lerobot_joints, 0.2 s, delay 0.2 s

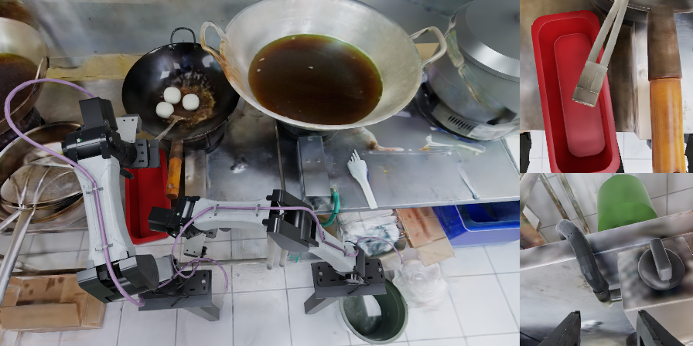R joints 77 130 110 -68 23 -88, 166 161 98, 40 -6 -92, 26 97 5, 32. L joints 13 74 90 -80 6 11, 270 303 316, 45 -1 -89, 0 -100 2, 90. Camera -178 17 991, 49 -3 -87, -6 -100 0
{"right_j1.pos": 77.2, "right_j2.pos": 130.1, "right_j3.pos": 110.0, "right_j4.pos": -68.1, "right_j5.pos": 23.5, "right_j6.pos": -87.9, "right_grip.pos": 36, "left_j1.pos": 12.7, "left_j2.pos": 74.1, "left_j3.pos": 90.1, "left_j4.pos": -79.9, "left_j5.pos": 6.3, "left_j6.pos": 10.8, "left_grip.pos": 100}

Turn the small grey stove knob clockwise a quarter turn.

{"right_j1.pos": 77.6, "right_j2.pos": 131.2, "right_j3.pos": 111.0, "right_j4.pos": -70.3, "right_j5.pos": 25.9, "right_j6.pos": -90.4, "right_grip.pos": 36, "left_j1.pos": 12.7, "left_j2.pos": 74.1, "left_j3.pos": 90.1, "left_j4.pos": -79.9, "left_j5.pos": 6.3, "left_j6.pos": 10.8, "left_grip.pos": 100}
